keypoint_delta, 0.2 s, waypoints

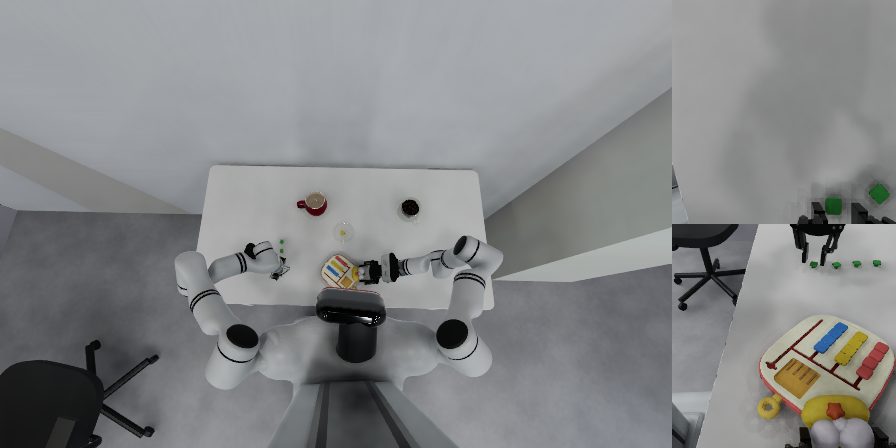R 103 1239 192, -70 71 0, 1 0 100, 52. L -222 1239 203, -1 100 0, 34 0 94, 27. Camera 1264, 0 95 30, 100 0 0

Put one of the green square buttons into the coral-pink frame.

R500500500500500506500500495 L501507500502500503498500495
